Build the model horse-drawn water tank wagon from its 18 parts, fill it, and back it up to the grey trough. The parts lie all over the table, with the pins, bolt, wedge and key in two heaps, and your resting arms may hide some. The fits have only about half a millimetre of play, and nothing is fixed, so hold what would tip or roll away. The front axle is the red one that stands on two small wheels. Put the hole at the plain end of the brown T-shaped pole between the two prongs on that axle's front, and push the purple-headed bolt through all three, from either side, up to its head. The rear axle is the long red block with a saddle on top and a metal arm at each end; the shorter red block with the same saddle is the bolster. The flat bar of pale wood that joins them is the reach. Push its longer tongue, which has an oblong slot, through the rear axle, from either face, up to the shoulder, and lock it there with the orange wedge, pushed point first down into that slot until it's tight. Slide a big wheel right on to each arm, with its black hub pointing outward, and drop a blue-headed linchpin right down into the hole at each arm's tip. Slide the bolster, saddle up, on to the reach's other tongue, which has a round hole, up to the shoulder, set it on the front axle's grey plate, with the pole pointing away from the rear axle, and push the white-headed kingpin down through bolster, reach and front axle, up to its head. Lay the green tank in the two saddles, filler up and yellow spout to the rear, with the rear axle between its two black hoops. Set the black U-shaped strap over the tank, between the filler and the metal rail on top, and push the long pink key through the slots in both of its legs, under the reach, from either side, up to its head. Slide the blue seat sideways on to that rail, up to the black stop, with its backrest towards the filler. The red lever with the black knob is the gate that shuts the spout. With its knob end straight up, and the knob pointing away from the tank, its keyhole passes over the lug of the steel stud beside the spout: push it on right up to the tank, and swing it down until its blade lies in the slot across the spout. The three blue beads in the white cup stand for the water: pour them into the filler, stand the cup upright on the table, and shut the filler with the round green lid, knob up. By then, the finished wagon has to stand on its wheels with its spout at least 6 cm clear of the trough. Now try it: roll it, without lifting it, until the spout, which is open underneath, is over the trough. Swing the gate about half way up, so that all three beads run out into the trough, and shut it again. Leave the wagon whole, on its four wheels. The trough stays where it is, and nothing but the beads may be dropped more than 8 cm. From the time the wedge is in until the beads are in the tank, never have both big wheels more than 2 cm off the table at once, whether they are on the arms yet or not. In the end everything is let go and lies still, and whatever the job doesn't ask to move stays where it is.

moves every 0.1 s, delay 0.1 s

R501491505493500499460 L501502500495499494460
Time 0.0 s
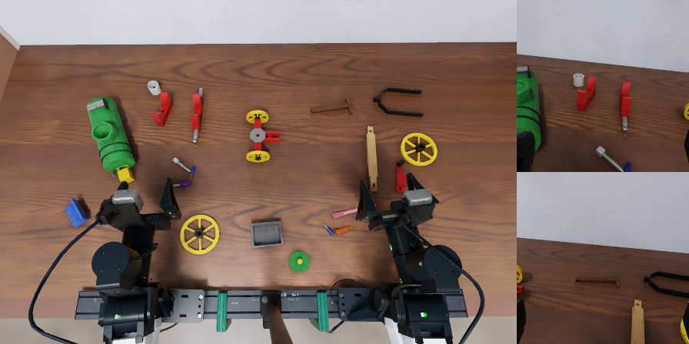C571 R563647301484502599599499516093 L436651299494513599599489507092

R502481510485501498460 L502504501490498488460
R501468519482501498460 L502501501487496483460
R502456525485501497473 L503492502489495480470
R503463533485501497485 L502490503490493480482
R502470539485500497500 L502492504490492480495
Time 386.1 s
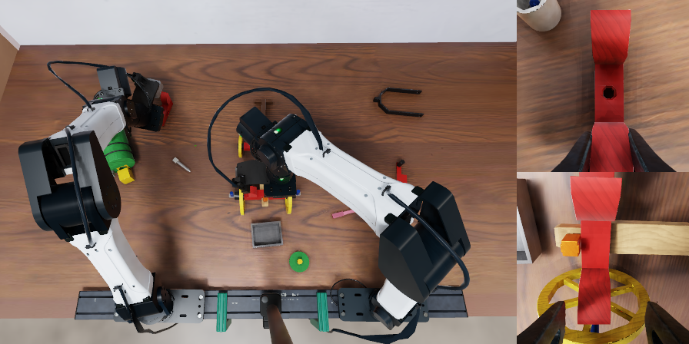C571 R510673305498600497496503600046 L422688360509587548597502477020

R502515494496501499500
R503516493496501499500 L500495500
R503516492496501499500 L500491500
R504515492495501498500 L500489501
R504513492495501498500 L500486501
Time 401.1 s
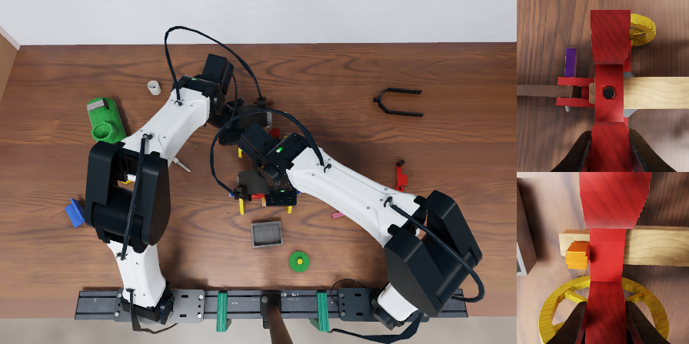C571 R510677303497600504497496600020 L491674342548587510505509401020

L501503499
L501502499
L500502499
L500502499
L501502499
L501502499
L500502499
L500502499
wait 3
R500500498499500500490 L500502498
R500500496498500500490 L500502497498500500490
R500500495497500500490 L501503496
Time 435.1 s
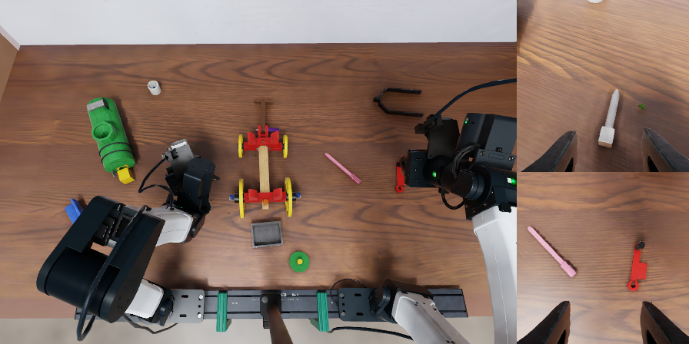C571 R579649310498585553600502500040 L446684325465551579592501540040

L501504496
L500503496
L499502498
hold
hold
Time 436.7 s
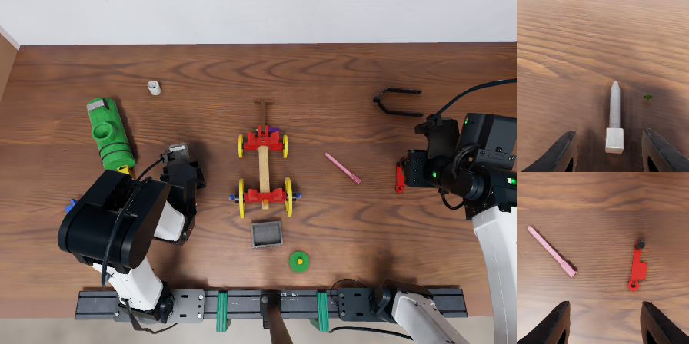C571 R579649309498585553600502500040 L443692328480550584597501522040

L500507505499504500500
L500504508500503500500
L499504510
L499502510
L499500510
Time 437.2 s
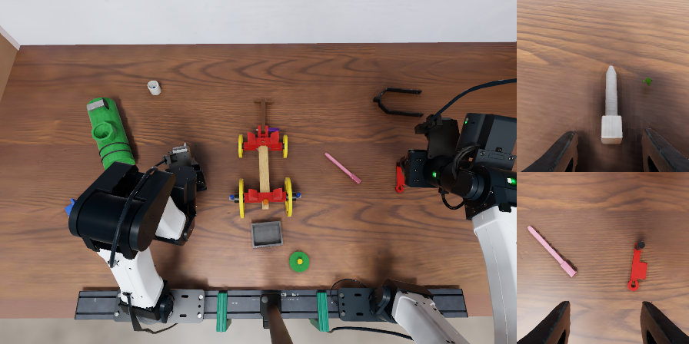C571 R579649309498585553600502500040 L443696328482552583598502521040

L500500508
L500500508
L500500507
L500500507
L500500505
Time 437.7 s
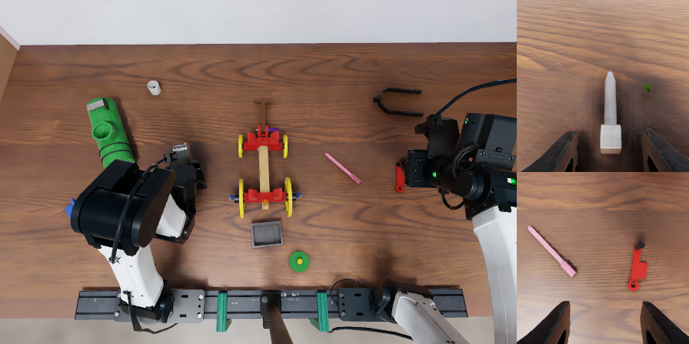C571 R579649309498585553600502500040 L443696329482551584598501520040

L500500503
hold
hold
hold
hold
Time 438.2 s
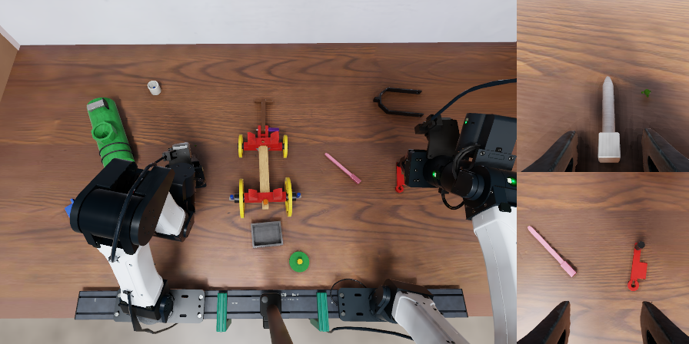C571 R579649309498585553600502500040 L443696330483551584598502519040

hold
L500500500500500500460
L500500500500500500460
L499500499500500500485
L500500500500500500490
L500500500500500500490
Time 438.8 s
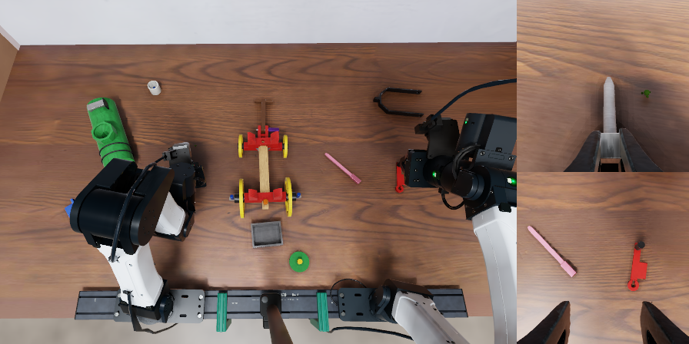C571 R579649309498585553600502500040 L443696330483551584598502519011

L499500500500500500490
L499500500
L500500499
L500500499
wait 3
L500493500
L500485500
L501482501
L502480503
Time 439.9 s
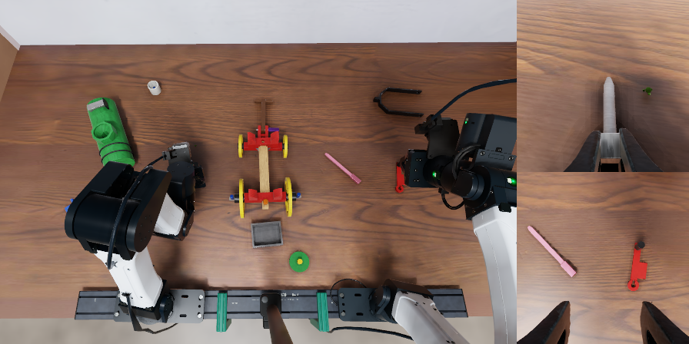C571 R579649309498585553600502500040 L443695329483554582598503518011

L505479506503500497490
L508479508503500496490
L513475515503500492490
L517472521503499489490
L521469526502498484490
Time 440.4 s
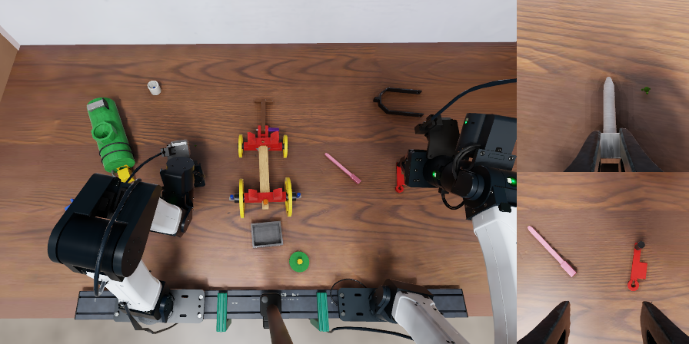C571 R579649309498585553600502500040 L444693329483559579598502519011

L525467528502498481490
L528467528501497479490
L530468528501496478490
L532468527500496477490
L533468525499495477490
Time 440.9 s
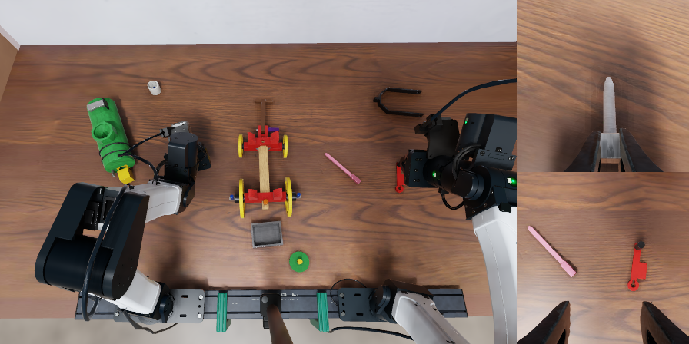C571 R579649309498585553600502500040 L451688337492569572595484526011

L533468524498494477490
L534467523498494477490
L535467522497492476490
L536470520495492476490
L536473518493491476490
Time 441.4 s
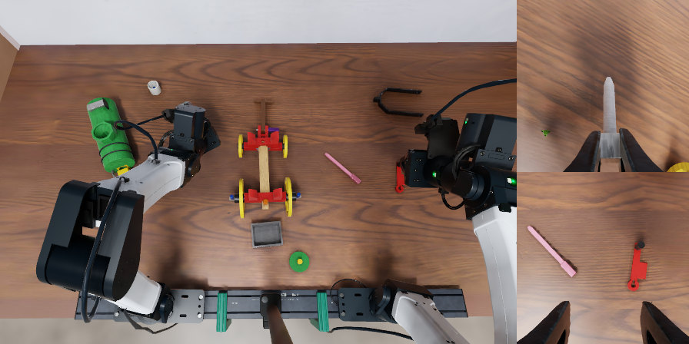C571 R579649309498585553600502500040 L460680344504577563586465538011

L536477516490490476490
L535480512488489477490
L536480510489489478490
L535479509489488479490
L535480507487488479490
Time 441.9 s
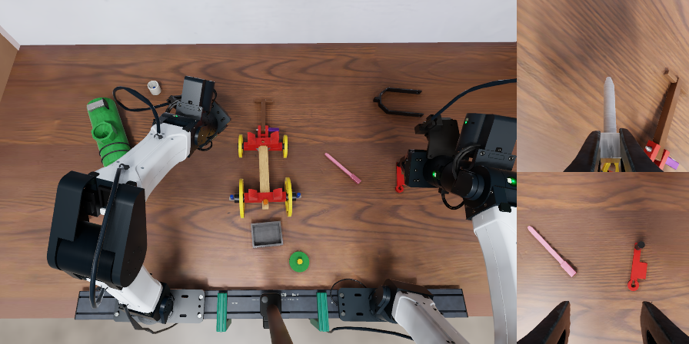C571 R579649309498585553600502500040 L471674347516585550569454556011

L534481505486487480490
L533481503486486481490
L533481500486486482490
L532481499486486482490
L531482497485485483490
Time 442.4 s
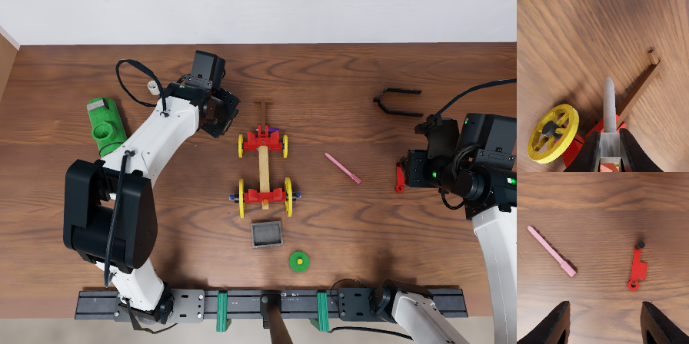C571 R579649309498585553600502500040 L480668346526590535548457576011

L531483496484485484490
L531484494483485485490
L530485492483485486490
L529486490483484486490
L528486489482484487490
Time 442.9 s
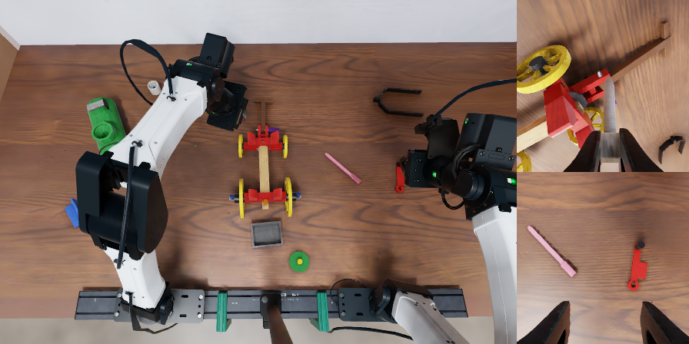C571 R579649309498585553600502500040 L489663343535592519526471592011

L527487487482484488490
L527489486482484489490
L525492485482485490490
L523495485483486491490
L520499488486489493490
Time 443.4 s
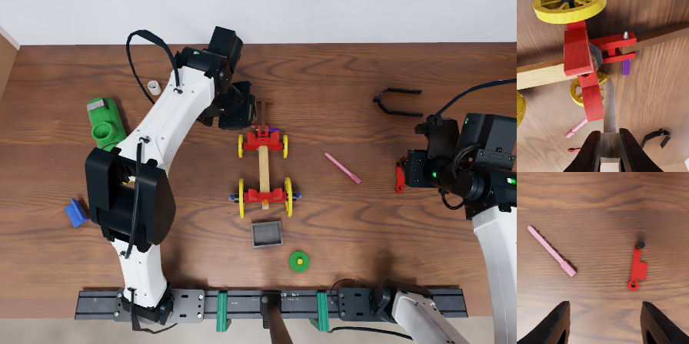C571 R579649309498585553600502500040 L495659338543590505505492599011

L517501491489491494490
L514502494493494496490
L512503496496497497490
L510505495497499498490
L509508495497500498490
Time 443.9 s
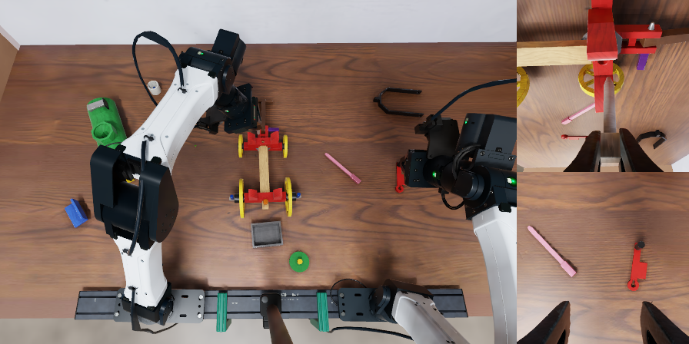C571 R579649309498585553600502500040 L498660336546589501498500600011

L509510495
L508512495
L507512494497500500490
L507512494
L507510494
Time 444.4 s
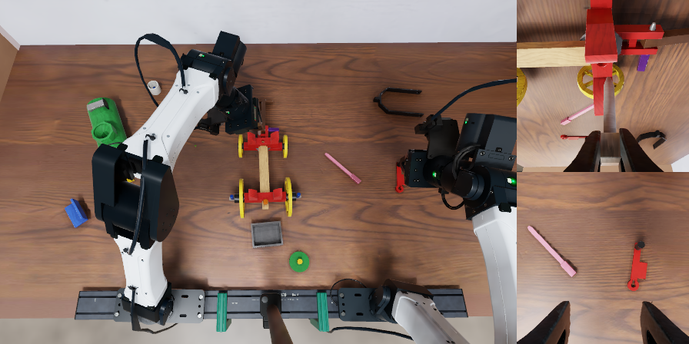C571 R579649309498585553600502500040 L498662336546589501498500600011

L507509495
L507508495
L507508495
L507508495
L507508494
L505506495
